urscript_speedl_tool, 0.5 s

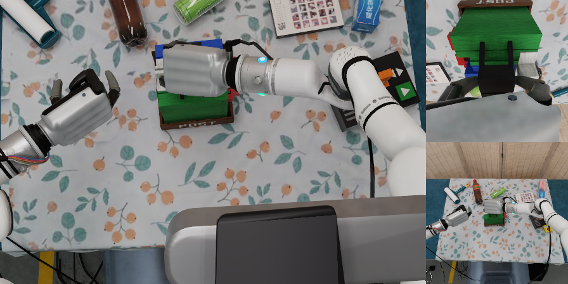R -42 904 302, -3 95 33, -100 0 -8, 48, tips -9 69 129, -8 137 136, -14 92 79, -32 91 75, -51 96 71. L -224 873 279, -16 52 84, 98 -1 19, 76, tips -4 51 136, -3 144 145, 8 87 85, 26 89 81, 44 95 78. Camera 1102, 0 98 19, 100 0 0

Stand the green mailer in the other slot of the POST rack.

speedl(in_tool([0.005, -0.001, 0.013, 0.00, 0.00, 0.00]), a=5) # right
rq_move(255) # right
set_thumb([0.000, 0.000, 0.000]) # right
set_index([0.000, 0.000, 0.000]) # right
set_middle([0.000, 0.000, 0.000]) # right
set_ring([0.000, 0.000, 0.000]) # right
set_little([0.000, 0.000, 0.000]) # right
speedl(in_tool([0.000, 0.000, 0.000, 0.00, 0.00, 0.00]), a=5) # left
rq_move(37) # left
set_thumb([0.000, 0.000, 0.000]) # left
set_index([0.000, 0.000, 0.000]) # left
set_middle([0.000, 0.000, 0.000]) # left
set_ring([0.000, 0.000, 0.000]) # left
set_little([0.000, 0.000, 0.000]) # left
